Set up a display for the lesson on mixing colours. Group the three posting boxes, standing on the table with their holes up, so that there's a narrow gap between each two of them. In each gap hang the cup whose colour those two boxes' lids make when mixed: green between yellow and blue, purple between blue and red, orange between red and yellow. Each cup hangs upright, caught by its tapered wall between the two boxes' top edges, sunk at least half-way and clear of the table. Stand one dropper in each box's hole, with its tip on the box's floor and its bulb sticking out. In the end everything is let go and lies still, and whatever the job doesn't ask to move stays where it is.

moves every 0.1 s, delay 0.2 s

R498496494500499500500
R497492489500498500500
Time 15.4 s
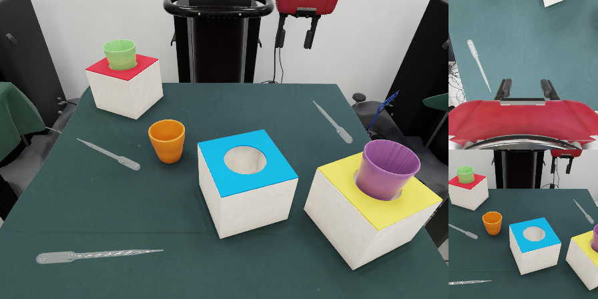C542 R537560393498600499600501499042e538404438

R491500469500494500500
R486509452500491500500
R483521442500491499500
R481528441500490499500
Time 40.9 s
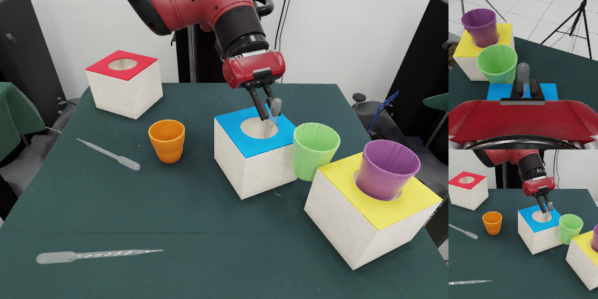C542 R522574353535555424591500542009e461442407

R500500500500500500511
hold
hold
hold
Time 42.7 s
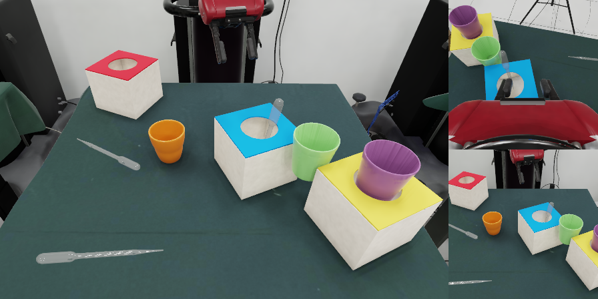C542 R505555370516574435598499522041e473409428

R444513547518518502500
R445516547518518500500
R446520546518517499500
R447523546518517498500
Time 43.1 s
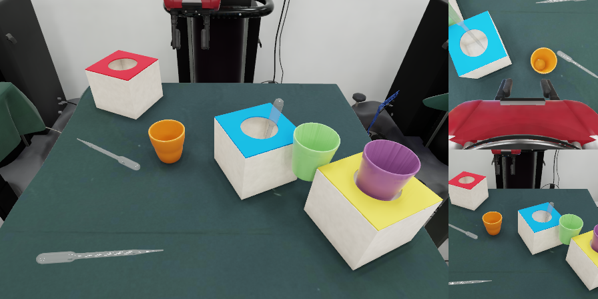C542 R484560390500590456600500498041e475402436

R448527545518517497500
R449530545518517496500
R453533541516516496500
R456534538514514496500
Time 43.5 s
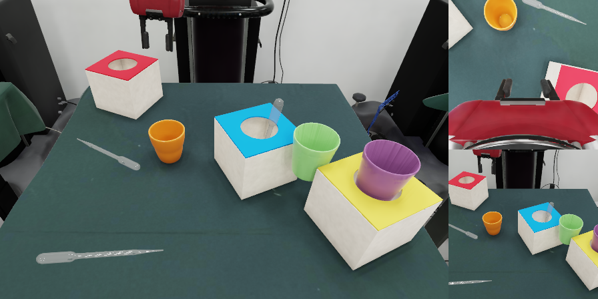C542 R464569409496598481597500476041e466405436

R471529527510509496500
R483523516506506497500
R494513507503503499500
R499505503
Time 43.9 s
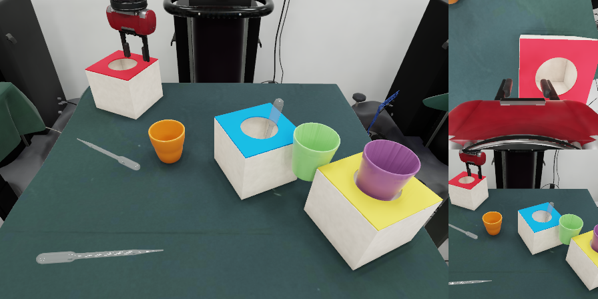C542 R450581421499600498592500461041e454414431

hold
hold
hold
hold
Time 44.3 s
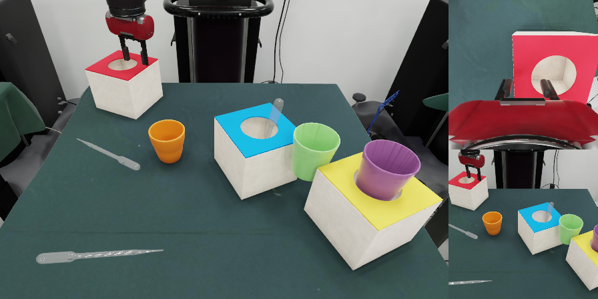C542 R449583422500600500591500459041e452417429

R500505500
R500510500
R501515501
R501517501
R502515501
R502513501
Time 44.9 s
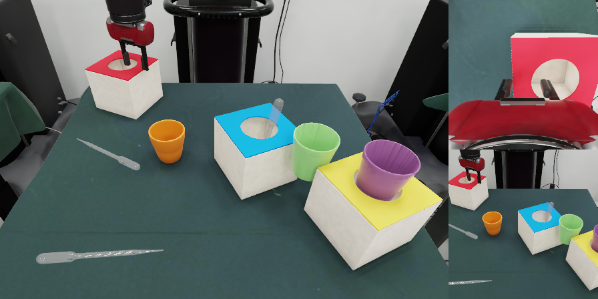C542 R449587422500600500591500459041e450420427

R501508501500499499460
R501503501500499499460
R500500501500500500470
R500500501500500500470
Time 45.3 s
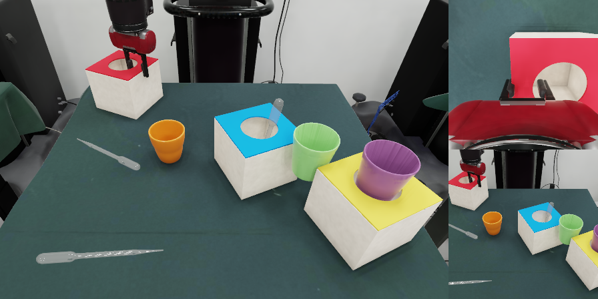C542 R449591422500600500591500459032e448424425

R500500500500500500470
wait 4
R501492500
R502483500
R516467496500497500490
R528455491499494500490
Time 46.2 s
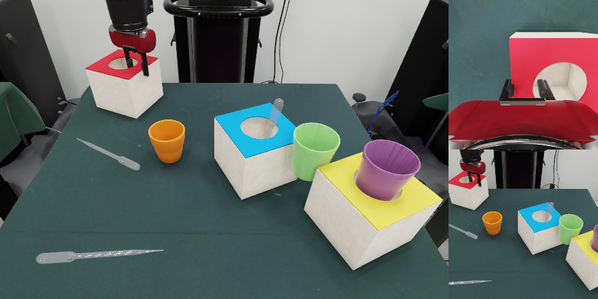C542 R449590423500600501591500459032e450422426

R542454485499491501490
R550458482499489501490
R558464480499488501490
R561468480499488501490
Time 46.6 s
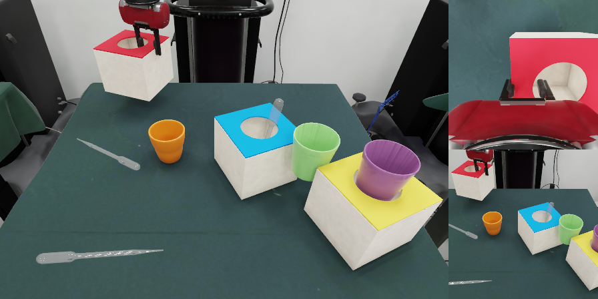C542 R461574420501600501594500466032e465409432

R564472480499487500490
R566475480499486500490
R567478480499486500490
R568480480499486501490
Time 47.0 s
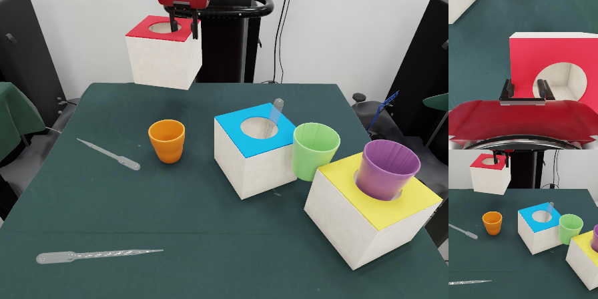C542 R484563413501600501598500481032e491400437

R568483479498486501490
R570485480498486500490
R571488481499486500490
R571490481500486500490
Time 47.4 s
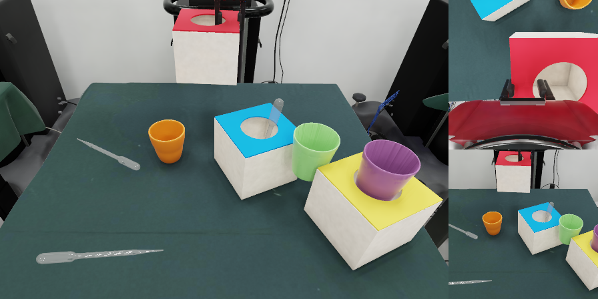C542 R509556406500600501600500498032e512396442

R572494481499486500490
R572498482499486500490
R571504483500485500490
R571508483500485499490
